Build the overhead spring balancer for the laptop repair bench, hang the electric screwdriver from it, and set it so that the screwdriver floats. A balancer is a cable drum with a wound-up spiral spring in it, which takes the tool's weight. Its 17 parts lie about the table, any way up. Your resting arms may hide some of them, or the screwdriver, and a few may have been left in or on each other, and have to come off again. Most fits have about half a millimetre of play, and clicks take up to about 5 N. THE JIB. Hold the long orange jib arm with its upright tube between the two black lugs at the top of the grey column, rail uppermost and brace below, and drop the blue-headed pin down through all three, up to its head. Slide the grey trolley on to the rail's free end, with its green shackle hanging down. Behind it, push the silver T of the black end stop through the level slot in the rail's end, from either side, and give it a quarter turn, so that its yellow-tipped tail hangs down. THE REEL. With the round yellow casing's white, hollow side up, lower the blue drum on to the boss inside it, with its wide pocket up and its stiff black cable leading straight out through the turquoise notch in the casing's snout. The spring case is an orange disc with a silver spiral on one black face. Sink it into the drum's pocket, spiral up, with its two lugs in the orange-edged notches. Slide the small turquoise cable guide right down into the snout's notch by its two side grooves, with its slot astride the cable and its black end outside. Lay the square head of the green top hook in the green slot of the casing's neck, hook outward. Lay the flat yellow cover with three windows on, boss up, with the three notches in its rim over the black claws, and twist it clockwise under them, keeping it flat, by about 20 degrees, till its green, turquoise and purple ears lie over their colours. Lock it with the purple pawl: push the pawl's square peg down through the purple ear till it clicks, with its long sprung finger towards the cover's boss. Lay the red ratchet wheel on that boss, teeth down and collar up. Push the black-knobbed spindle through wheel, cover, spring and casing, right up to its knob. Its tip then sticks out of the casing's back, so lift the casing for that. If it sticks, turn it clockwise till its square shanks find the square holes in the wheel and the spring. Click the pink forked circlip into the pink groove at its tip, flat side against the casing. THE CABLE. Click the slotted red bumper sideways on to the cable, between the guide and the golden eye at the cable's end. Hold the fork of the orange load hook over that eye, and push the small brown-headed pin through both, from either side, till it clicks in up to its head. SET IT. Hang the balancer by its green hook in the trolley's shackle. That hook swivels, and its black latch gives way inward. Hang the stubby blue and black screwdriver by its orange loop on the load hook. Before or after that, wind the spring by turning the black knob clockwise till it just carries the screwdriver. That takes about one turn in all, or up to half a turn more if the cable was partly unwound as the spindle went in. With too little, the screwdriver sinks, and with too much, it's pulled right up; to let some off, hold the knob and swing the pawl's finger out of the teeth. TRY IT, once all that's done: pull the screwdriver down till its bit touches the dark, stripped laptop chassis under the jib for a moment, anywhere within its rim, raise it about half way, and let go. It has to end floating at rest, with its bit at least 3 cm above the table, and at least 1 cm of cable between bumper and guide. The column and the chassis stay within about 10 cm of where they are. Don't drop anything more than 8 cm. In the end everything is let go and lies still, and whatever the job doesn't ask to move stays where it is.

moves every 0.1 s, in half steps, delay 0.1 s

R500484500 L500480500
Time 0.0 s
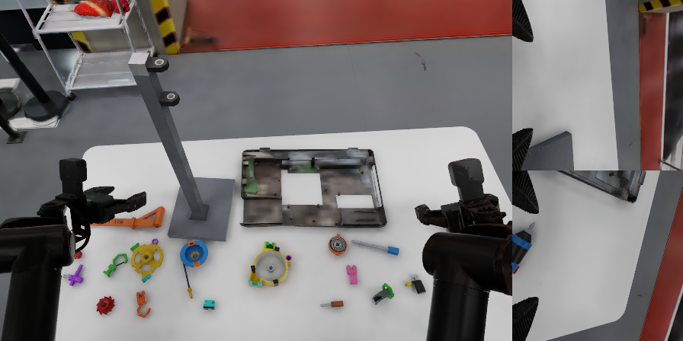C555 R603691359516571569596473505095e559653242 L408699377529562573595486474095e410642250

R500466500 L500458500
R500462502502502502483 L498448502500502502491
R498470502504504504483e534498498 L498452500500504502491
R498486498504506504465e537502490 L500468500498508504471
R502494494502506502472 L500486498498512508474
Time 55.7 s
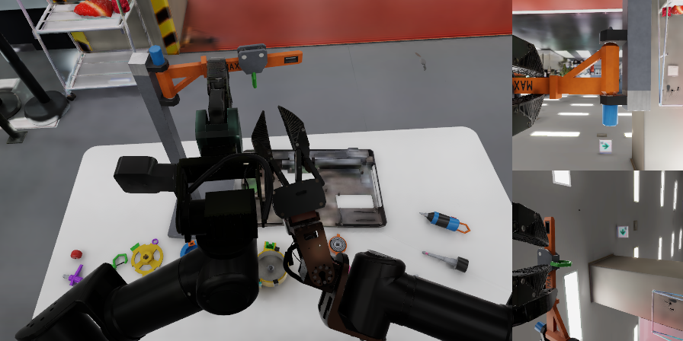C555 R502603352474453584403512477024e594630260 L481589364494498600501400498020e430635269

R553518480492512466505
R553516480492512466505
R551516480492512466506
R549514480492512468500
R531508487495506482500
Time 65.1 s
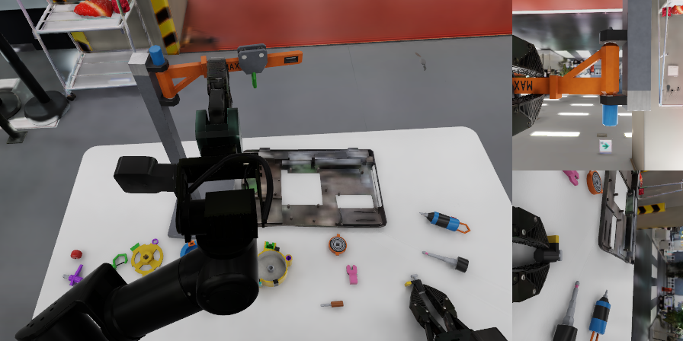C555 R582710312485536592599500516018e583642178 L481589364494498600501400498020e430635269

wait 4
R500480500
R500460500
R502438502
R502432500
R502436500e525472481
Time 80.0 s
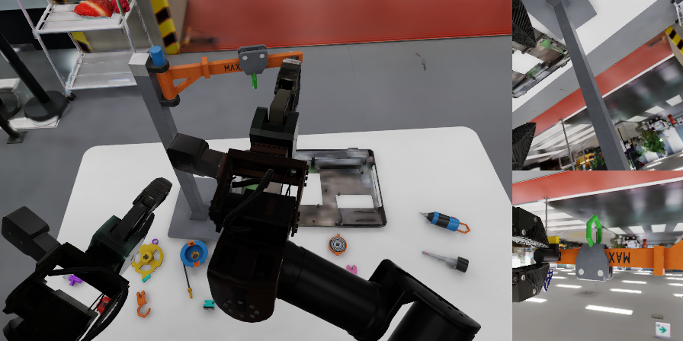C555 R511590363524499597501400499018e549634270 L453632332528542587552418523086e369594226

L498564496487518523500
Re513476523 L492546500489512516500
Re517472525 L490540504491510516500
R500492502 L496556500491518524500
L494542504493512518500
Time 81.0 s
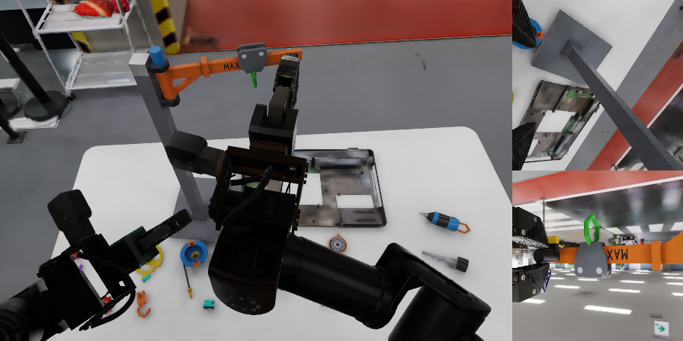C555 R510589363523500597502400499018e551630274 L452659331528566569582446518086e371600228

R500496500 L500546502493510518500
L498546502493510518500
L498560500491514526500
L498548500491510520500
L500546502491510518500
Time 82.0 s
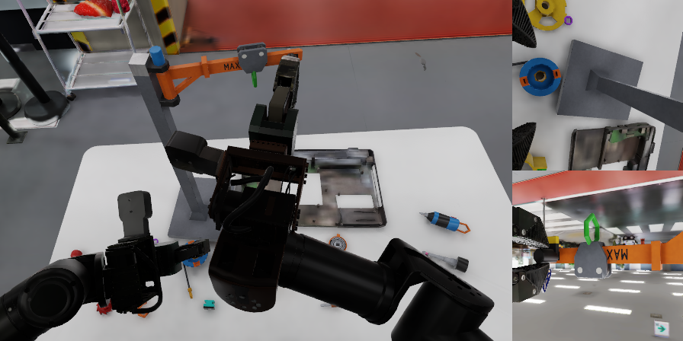C555 R510589363523499597501400499018e552629275 L451686329511584553599484506086e381617240

L502532500493508512500
L498524500493506512500
L498520502496504510500
L500516502498502506500
L500516500498502506500
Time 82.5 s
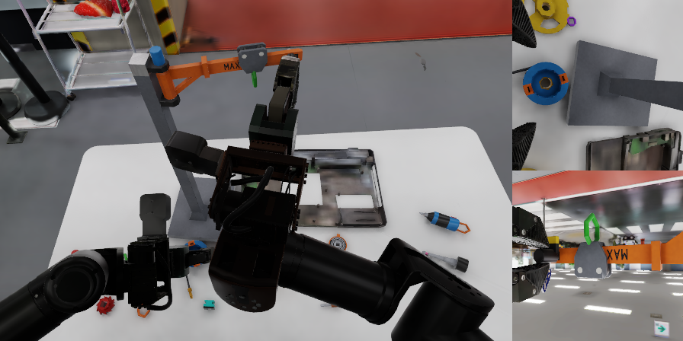C555 R510589363523499597501400499018e552629275 L451693329504588548600495501086e385621245

L500514500498504506500
L500514500496504506500
L498514502496502506500
L500508502
hold
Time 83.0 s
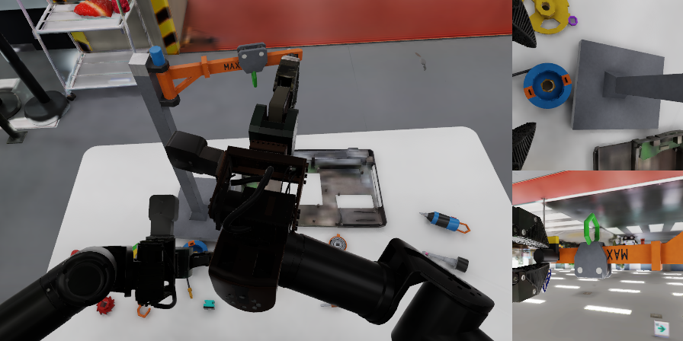C555 R510589363523499597501400499018e552629275 L451697328501589545600499499086e387622247

hold
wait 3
R500500500500500500517
R500500500500500500517
R500500500500500500515
R500500502500500500507
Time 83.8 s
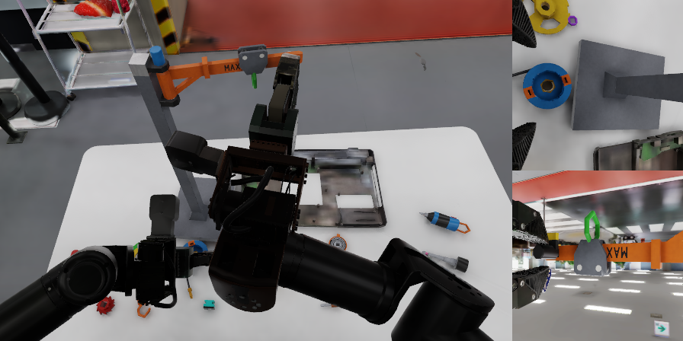C555 R510589363523499597501400499030e552629275 L450697329501589545600500498086e387622248

hold
hold
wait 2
R498502496
R498500492
R495502476
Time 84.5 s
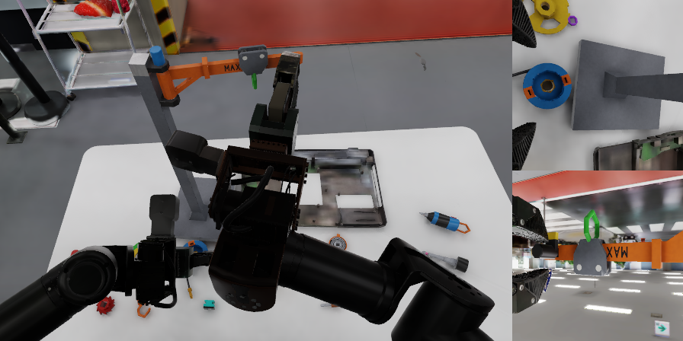C555 R511589363523499597501400499034e552629275 L450697329501589545600500498086e387622248

R494502464
R508510456500500500513
R522514459500500500513
R528518467498500500510
R517512481e505528472
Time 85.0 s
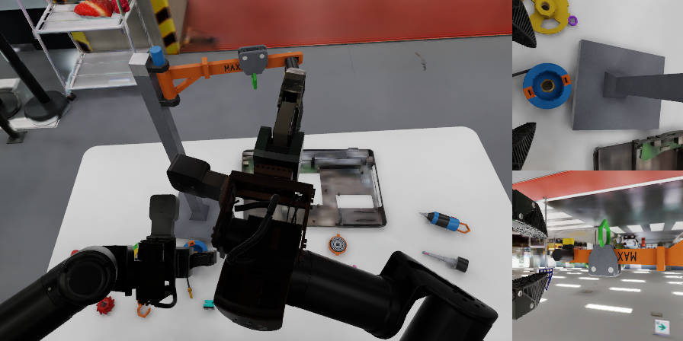C555 R512590354523499597501400499044e554633271 L450697329501589545600500498086e387622248

R515508485500500500515e501528472
R517516485498500502514
R519512487500500502510
R516508491
R512506491
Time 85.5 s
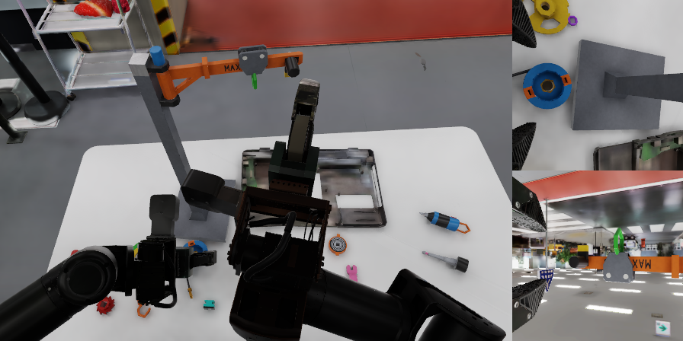C555 R516593350523499597501400499059e557638267 L450697329501589545600500498086e387622248

R512506491e503516482
R512506491e503518480
R512512491
R508506494
R504502498
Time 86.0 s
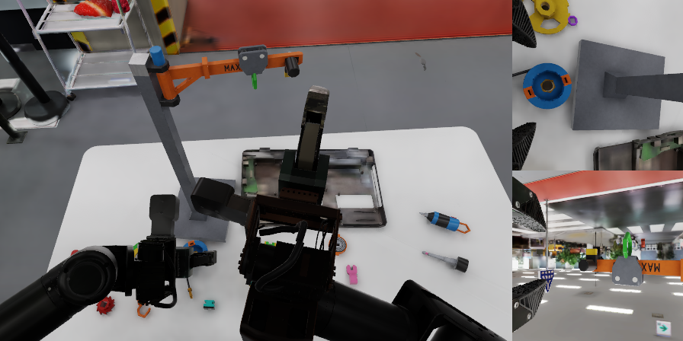C555 R519594348523499597502400499060e559640264 L450697329501589545600500498086e387622248

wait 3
Re498500500
R500502502e500500500
R500504506498498500500e502500500
R499510512496498500500e504500500
R501514516494496500500e506500500
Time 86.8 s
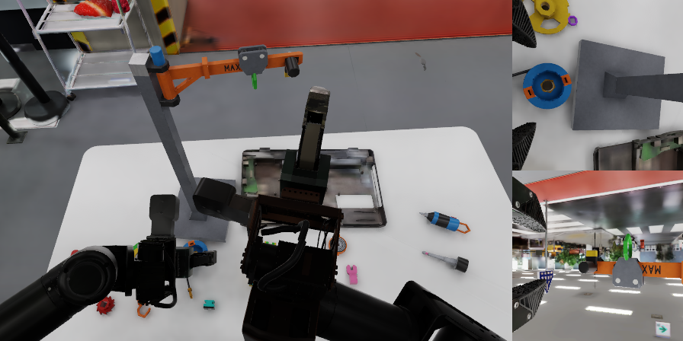C555 R519595349522500597502400500060e560641263 L450697329501589545600500498086e387622248

R499518520494496500500e508500498
R501520520494496500500e510500498
R501526524492494500500e512500499
R503530526492494500500e514500499
R501532528490494502500e514500499
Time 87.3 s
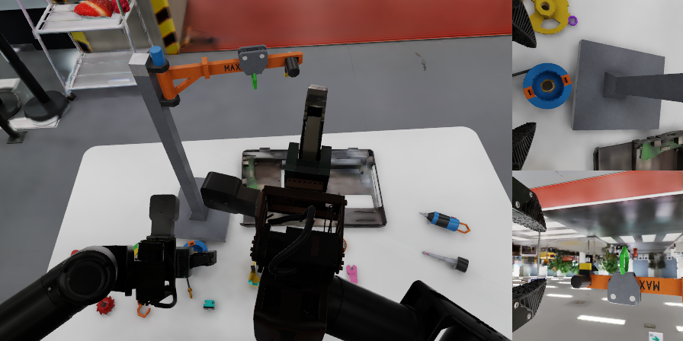C555 R519599354518505598502400505060e562640263 L450697329501589545600500498086e387622248

R501536530490492502500e514498499
R502536532490492504500e518498499
R505542530488492503500e518498499
R503544530488492503500e518498499
R504548532488492505500e520498497
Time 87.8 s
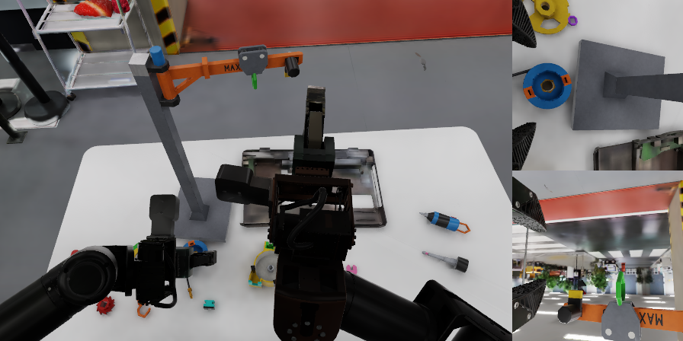C555 R519609362510515598504401515060e566640263 L450697329501589545600500498086e387622248

R504552532488492505500e520498497
R509556530486494505500e522498497
R509560528486494507500e522498497
R509560526486494509500e524498495
R511564525485494511500e524496495
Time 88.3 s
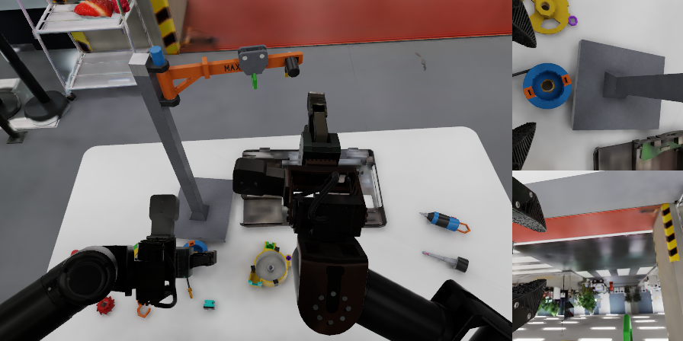C555 R519623370501527596509404527060e571639263 L450697329501589545600500498086e387622248

R511564523485494511500e526496495
R513568519483496511500e526496495
R513568515483496513500e524496495
R515568513483498513500e526496493
R518568509483498515500e526494495
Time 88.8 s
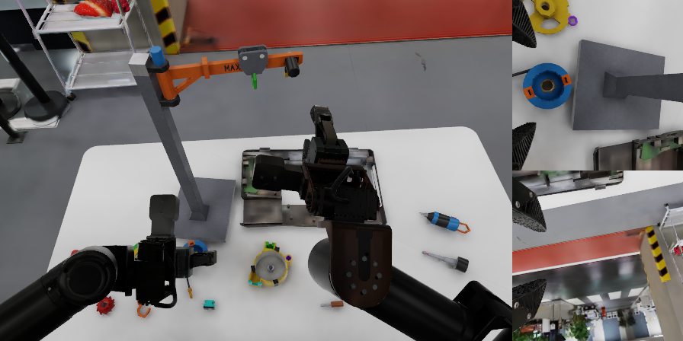C555 R521639375492539592518410540060e577638261 L450697329501589545600500498086e387622248

R516568505483500515500e526494493
R520568501483502515500e526494493
R518568499483502517500e526492493
R522566495483504517500e528492493
R522564491483506515500e526492493
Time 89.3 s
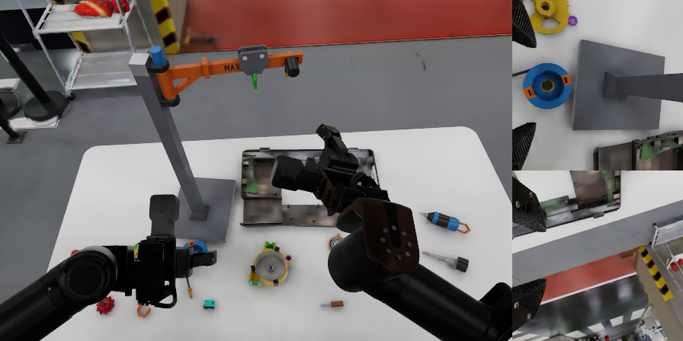C555 R524657375485551585532421553060e583637260 L450697329501589545600500498086e387622248

R523564487483506515500e524492493
R523562483483508517500e526492493
R525558481483510517500e526490493
R523556477481510515500e524490493
R523552475481510515500e524490493
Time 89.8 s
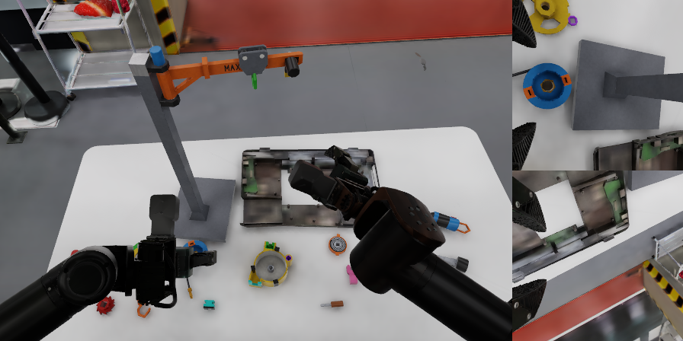C555 R529672371481560577547436561060e590634258 L450697329501589545600500498086e387622248

R523548473483510515500e524490491
R525544471483512515500e524490491
R524544467483512515500e522490491
R522540467483512513500e522490493
R522536465481514513500e520490493
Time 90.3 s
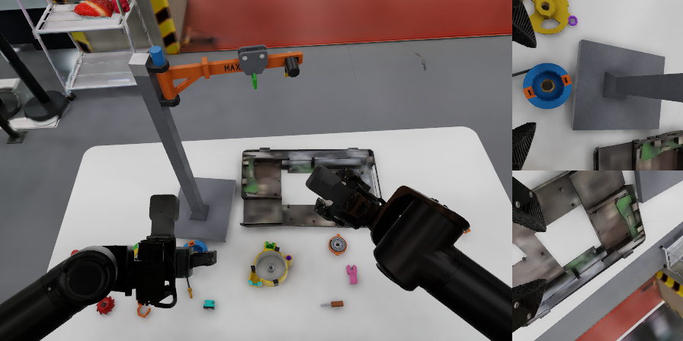C555 R533684363479569569561454564060e596632256 L450697329501589545600500498086e387622248

R520530463481514513500e518490493
R520526465483514511500e520488493
R520526463484512509500e520488493
R518522463484512509500e518488493
R518516465486512509500e518490491
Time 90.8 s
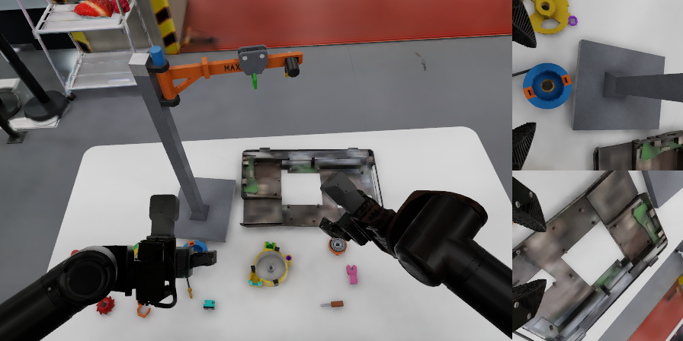C555 R537692353479577560573471562060e600629255 L450697329501589545600500498086e387622248

R516514463486512509500e518490491
R516512463486512507500e516490493
R512510465486510507500e514490495
R512508467486510507500e514490495
R511506469486510507500e512490495
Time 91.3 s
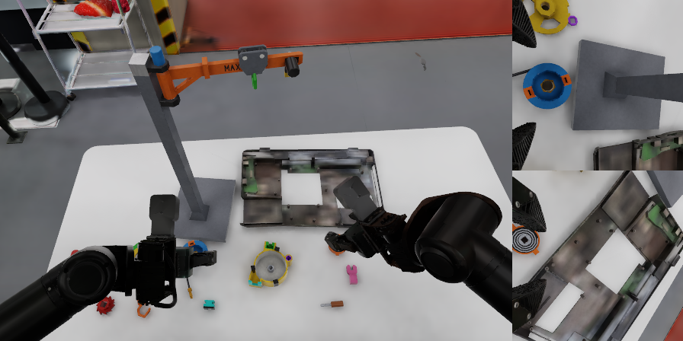C555 R540694344478583552581485557060e604627253 L450697329501589545600500498086e387622248

R511504471488510505500e512492495
R511502473490508504500e510492494
R509502474490506506500e510492494
R507500476490506506500e508494494
R507498480492506504500e506494496
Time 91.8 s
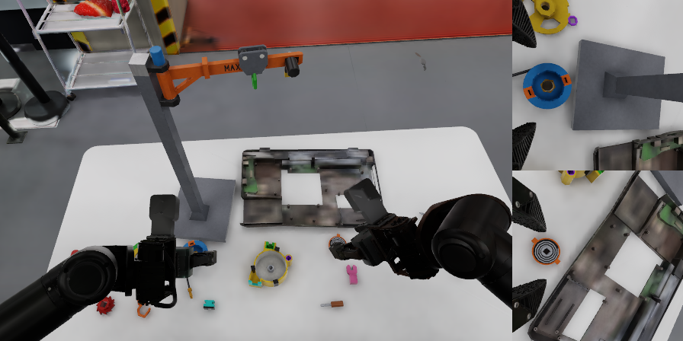C555 R542695336477586545585495553060e607625251 L450697329501589545600500498086e387622248

R505500482494506502500e506494496
R505500484494504502500e506496498
R503500486494502502500e504496498
R502498492e504498498
Re502498498
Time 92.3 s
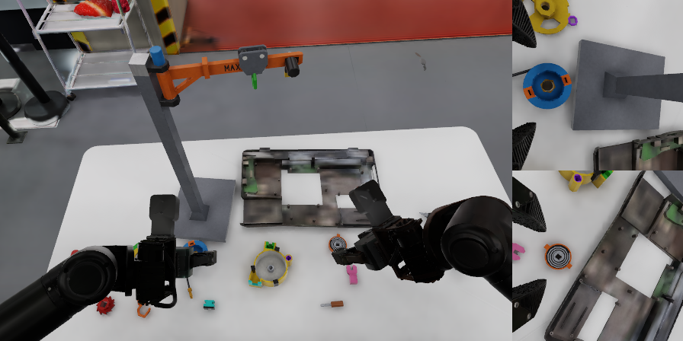C555 R542695332477588541587499550060e608624251 L450697329501589545600500498086e387622248

Re502498500
hold
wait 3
L502516508
L503528514
L502524510
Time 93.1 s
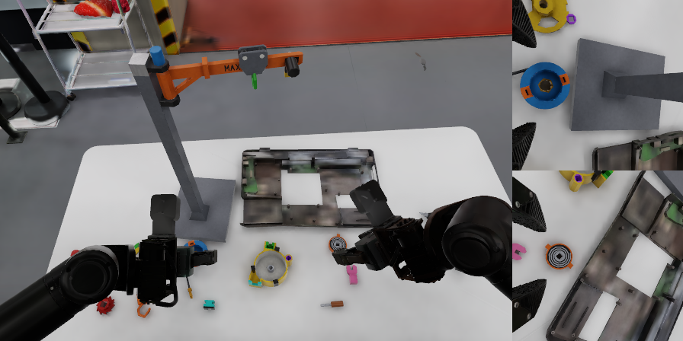C555 R543695332477588541587500549060e609623251 L451699330501589545600499499086e388623248

L502518510
L502518510
L502518508
L500516508
L500514508
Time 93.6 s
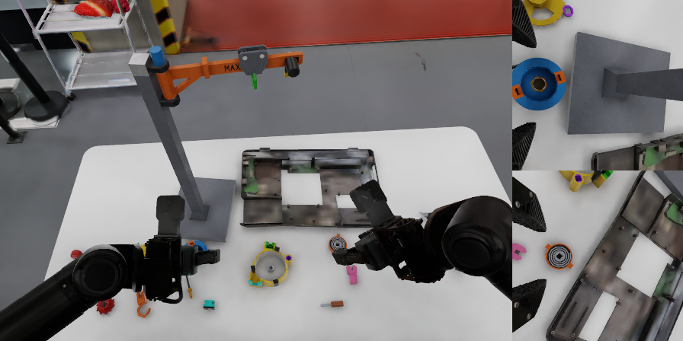C555 R543695332477588541587500549060e609623251 L451703332501589545600499499086e390625250

L500510504
L500510504
L500512506
L500510506
L500504502502500502460
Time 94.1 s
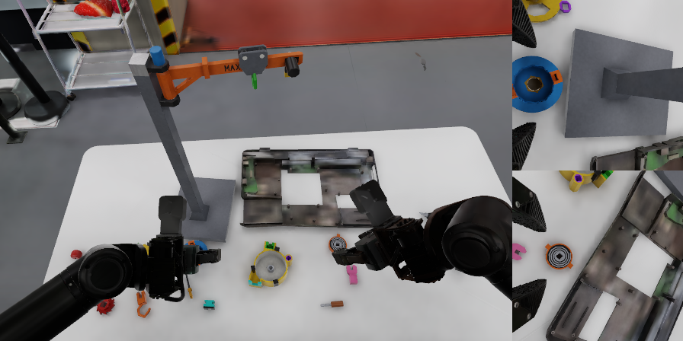C555 R543695332477588541587500549060e609623251 L451706334501589545600499499086e392626250

L500500502502500502460
L502500498500502500460
L502502498500502500460
L500502498500500500460
L498502498500500500460
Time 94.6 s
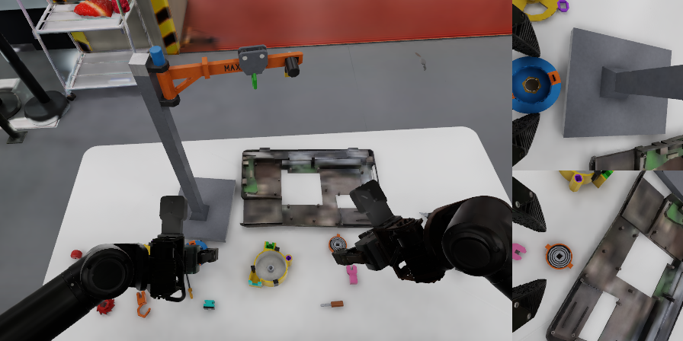C555 R543695332477588541587500549060e608624251 L451706334501589546600500498068e392626250

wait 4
R496522510 L500482500
R489544522 L500462500
R489536512 L506438506
R494512502 L508426508
L536442504502510498490
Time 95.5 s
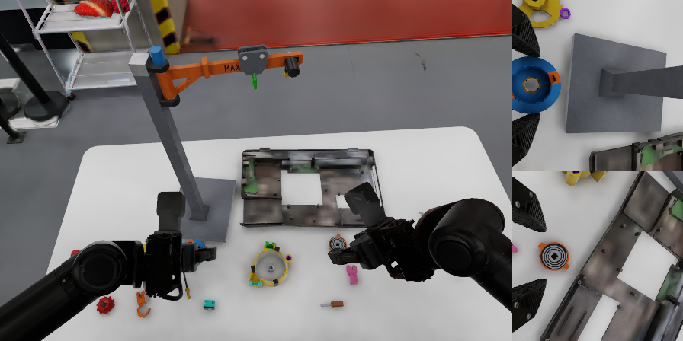C555 R541700334477588541587499549060e606625252 L452700332500590544600501498068e391624251

L560460499502516498490
L554474499502514498490
L556484497502514498490
L564488495500516500490
L577490490500520500490
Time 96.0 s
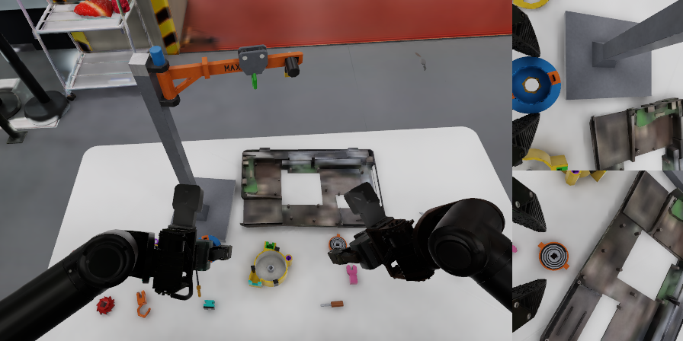C555 R541700334477588541587499549060e606625252 L464693331506590544599500486068e394624255

L548490498502512498490
L548492498502512500490
L562490495502516500490
L578488492502520498490
L546490498502512498490
